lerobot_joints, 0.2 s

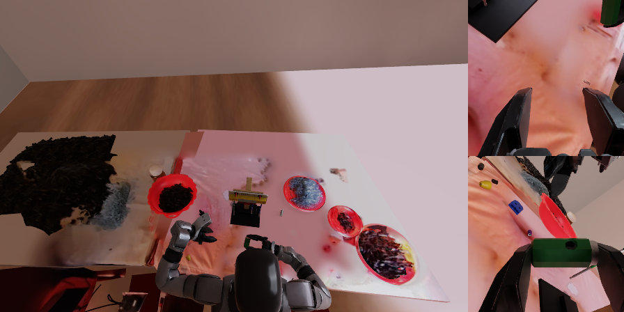R joints -15 -35 31 5 -15 -48 17, 213 10 125, 26 97 0, 60 -16 78, 48. L joints -19 61 9 -21 -21 63 -83, 226 161 139, 14 -71 -69, -85 -44 29, 41. Camera -116 58 1077, 65 3 -76, 6 -100 1
{"right_j1.pos": -14.5, "right_j2.pos": -34.5, "right_j3.pos": 31.1, "right_j4.pos": 5.4, "right_j5.pos": -15.1, "right_j6.pos": -48.0, "right_j7.pos": 17.1, "right_grip.pos": 60, "left_j1.pos": -19.0, "left_j2.pos": 61.3, "left_j3.pos": 9.3, "left_j4.pos": -21.3, "left_j5.pos": -21.0, "left_j6.pos": 63.5, "left_j7.pos": -82.6, "left_grip.pos": 50}

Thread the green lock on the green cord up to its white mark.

{"right_j1.pos": -10.1, "right_j2.pos": -33.5, "right_j3.pos": 33.8, "right_j4.pos": 6.5, "right_j5.pos": -3.8, "right_j6.pos": -44.4, "right_j7.pos": 18.4, "right_grip.pos": 46, "left_j1.pos": -18.3, "left_j2.pos": 64.6, "left_j3.pos": 8.4, "left_j4.pos": -19.0, "left_j5.pos": -27.4, "left_j6.pos": 61.7, "left_j7.pos": -78.3, "left_grip.pos": 51}
